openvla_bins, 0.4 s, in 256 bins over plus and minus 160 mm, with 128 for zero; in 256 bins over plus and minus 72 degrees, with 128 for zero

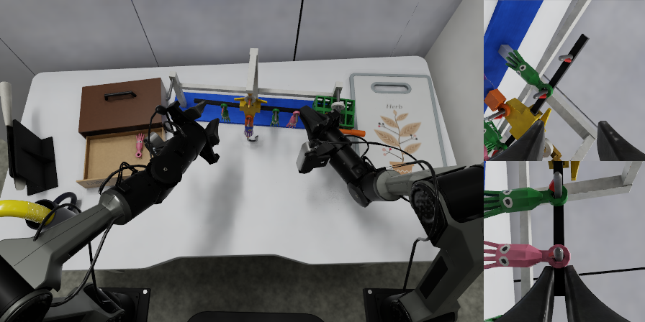R 146 -109 790, -55 -72 42, 4 -52 -85, 7. L -74 -98 726, 29 -63 72, -52 -73 -44, 40. Camera 844, -4 -40 -92

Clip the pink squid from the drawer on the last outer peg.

128 128 128 128 128 128 0 122 119 133 145 106 187 101
